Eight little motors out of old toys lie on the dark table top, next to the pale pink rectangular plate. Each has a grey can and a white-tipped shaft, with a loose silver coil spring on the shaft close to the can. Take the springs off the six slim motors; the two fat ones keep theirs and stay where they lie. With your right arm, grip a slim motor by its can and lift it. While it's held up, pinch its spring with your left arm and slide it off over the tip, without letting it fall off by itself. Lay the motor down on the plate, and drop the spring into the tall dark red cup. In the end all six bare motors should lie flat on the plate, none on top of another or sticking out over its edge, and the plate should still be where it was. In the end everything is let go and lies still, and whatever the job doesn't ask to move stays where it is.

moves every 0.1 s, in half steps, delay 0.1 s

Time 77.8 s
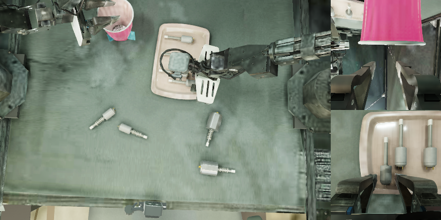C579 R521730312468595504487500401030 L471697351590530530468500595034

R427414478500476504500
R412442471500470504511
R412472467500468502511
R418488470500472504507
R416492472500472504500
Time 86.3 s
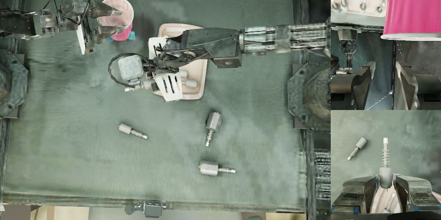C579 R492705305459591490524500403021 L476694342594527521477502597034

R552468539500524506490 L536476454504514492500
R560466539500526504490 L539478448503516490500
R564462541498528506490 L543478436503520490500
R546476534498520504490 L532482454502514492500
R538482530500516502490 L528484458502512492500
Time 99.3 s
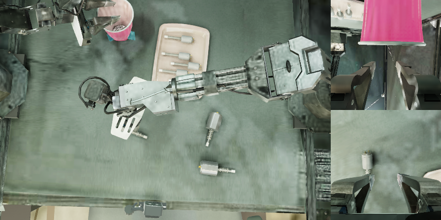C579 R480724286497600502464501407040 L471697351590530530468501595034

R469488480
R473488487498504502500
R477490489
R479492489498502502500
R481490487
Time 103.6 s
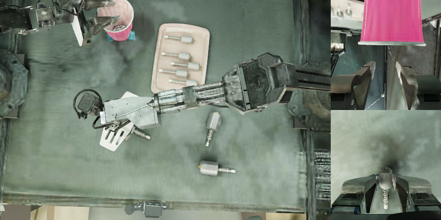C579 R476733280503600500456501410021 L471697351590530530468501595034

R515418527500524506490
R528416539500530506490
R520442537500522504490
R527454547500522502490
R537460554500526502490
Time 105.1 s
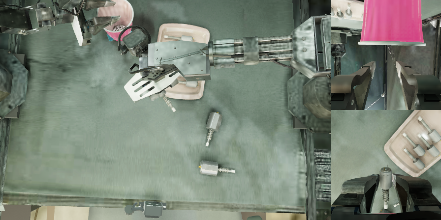C579 R499704302500600500417500445021 L471697351590530530468501595034

R537474548500524500490
R545472550500528498490
R549466551500530498490
R549468555502538498490
R547470554502544498490
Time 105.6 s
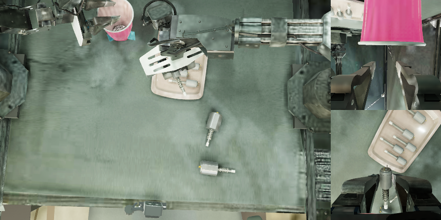C579 R508697311500600499407500463021 L471697351590530530468501595034

R530484536500572498490 L513492479500506498500
R515496521500598498490 L528484458500514494500
R505506510500600496490 L543474438501520490500
R502508508500590496490 L548466431501522488500
R502508506500574498490 L547468437501518488500
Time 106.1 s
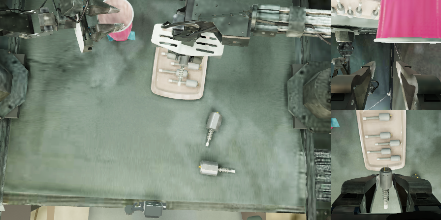C579 R512693316500600500403500526021 L475695344593528523476501597034

R502508506500574498490 L547472437501518488500
R502506506500578496490 L549474435501520488500
R502508506500572496490 L545476439501518490500
R502508504500568496490 L539482444501518490500
R500506504500564498490 L535486452502514492500
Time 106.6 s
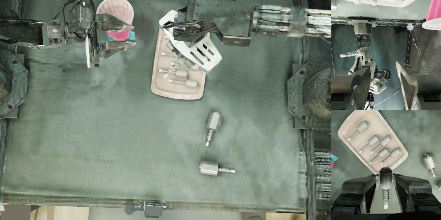C579 R513693316500600499435501576021 L483691330597521510490502599034

R500508504500556498490 L532488458502512492500
R500508502500546496490 L526490465502510492500
R502510502500530496490 L519492475500508494500
R500510502500530496490 L517494481500506496500
R500510502500532496490 L515496483500504496500
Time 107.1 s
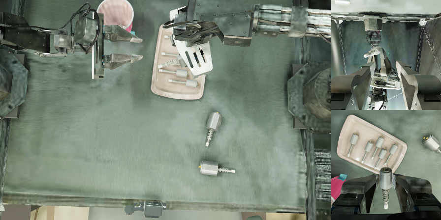C579 R513693316500600499469501595021 L488689323599517502497501600034

R500510500500534496490 L515498481500506496500
R500510500500534496490 L515496481502506496500
R500510500500534496490 L515496483502506496500
R500508502500532498490 L515496481500504496500
R500510500500524496490 L511494483
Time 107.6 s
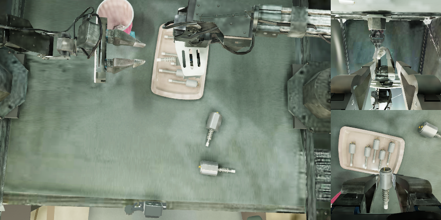C579 R513693316500600499496501600021 L490690319599515499501501600034

R500510502501512512490 L509496489
R498508502502504528490 L508496498
R498508502501500524490 L508494502
R500508502499500510490 L508494500
R502512504 L506494500
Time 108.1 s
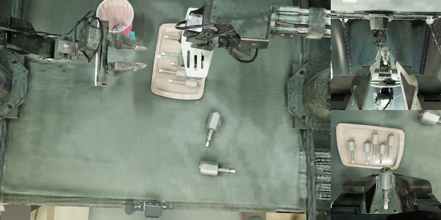C579 R512692316486599500503501600021 L490690318599515498502501600034

R500512504 L504496500
R502514506
R502512506
R500510506
R500510504
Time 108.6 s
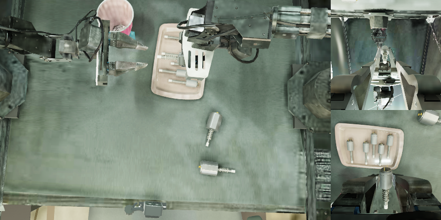C579 R512692316486599499503501600021 L491689318599514498502501600034

R500510502
R500506502
R500504500
hold
hold
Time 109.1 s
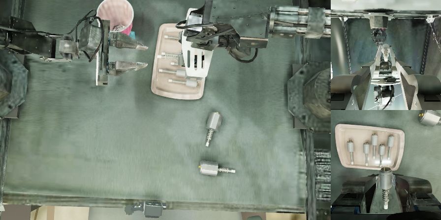C579 R512694316487599499504502600021 L491689318599514498502501600034

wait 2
L526502501
L546506500
L542508498
L536506498
L532504500
L532506500
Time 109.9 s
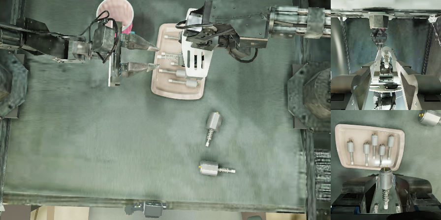C579 R512694316487599499504502600021 L499690317599513498502501600034

L526504501
L520504501
L516502501
L516502499
L516502499
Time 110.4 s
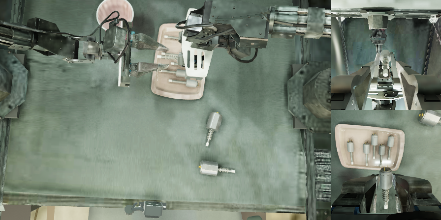C579 R512694316487599499504502600021 L504691318599514498502501600034

L516502499
L514502499
L508500500
hold
L500498498502502500472
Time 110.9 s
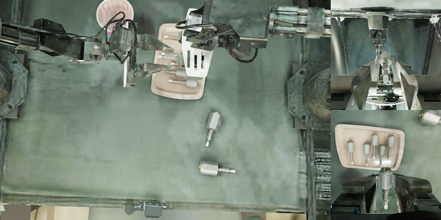C579 R512694316487599499504502600021 L507691317599514498502501600034

L500498500502502500472
L500498500500500500485
hold
hold
hold
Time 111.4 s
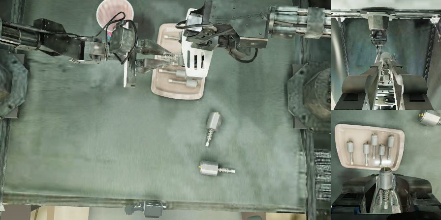C579 R512694316487599499504502600021 L507691317599514498502501600011

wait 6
L482498501
L466494502
L438492503
L422490504
L430492502
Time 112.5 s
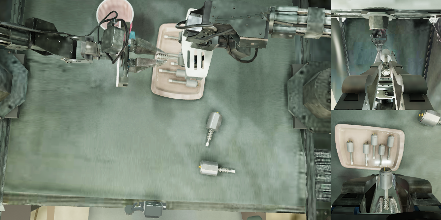C579 R512694316487599499504502600021 L501690317599514498502501600011

L431496518500496502490
L428502532500492504490
L430508540498490506491
R505510510500500498490 L441520553499484510491
R509520518500502496490 L449530565499480512491
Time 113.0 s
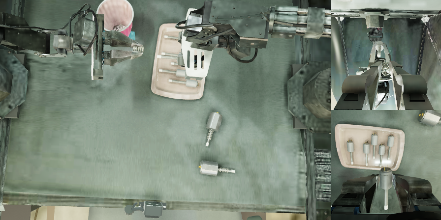C579 R512694316487599499503502600021 L487688322599515502498501600011

R511524525 L458532570499480514491
R520538537500504494490 L458532572497480514491
R525550547500506492490 L458532570497480514491
R525554549499508490490 L459532564497480512491
R525556551499508490490 L463532558497482512491
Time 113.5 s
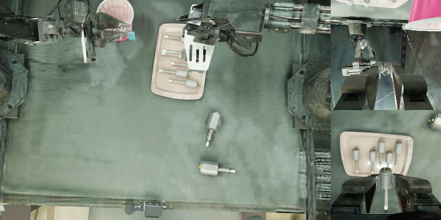C579 R516701323492600499507502600021 L479691337596522516483501599011

R527558551499506490490 L467530552497484512491
R529560553499506490490 L469528550497484510491
R525564547500506492490 L468528544497486510491
R520568539500504494490 L472526538497488510491
R518566531500504494490 L476524533498490508491
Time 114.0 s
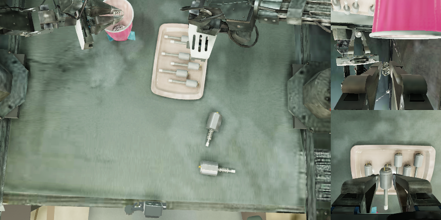C579 R521714334499600499512501599021 L474695348592527527472500596011

R513542517 L483520519498494506491
R507536510 L488516509498496504491
R504536504 L492516500
R504538504 L492516500
R504532504 L492516500
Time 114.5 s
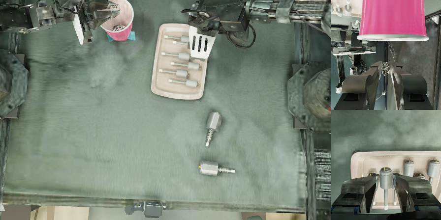C579 R523724337501600499513501599021 L472695352591528530469500595011

R504524504 L492516500
R504518502 L492514500
R502518500 L496514500
R504518500 L498506500
R504518500
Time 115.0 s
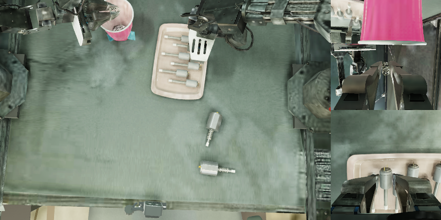C579 R523729337501600499513501599021 L471697351591530530469501595011

R504518500
R504514500
R502508502 L500500500500500500525
L500500500500500500525
L500500498500500500519
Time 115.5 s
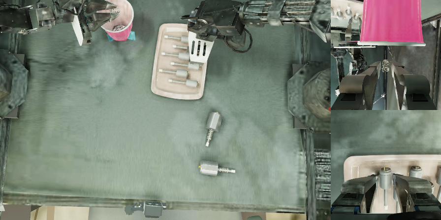C579 R523732337501600499513501599021 L471697352590530530468501595023

hold
hold
hold
hold
hold
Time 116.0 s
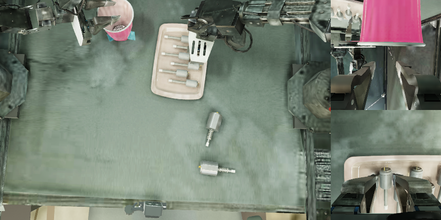C579 R523732337501600499513501599021 L471697352590530530468500595034

hold
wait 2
R500498498500500500514
R500498500500500500510
R500498500500500500506
hold
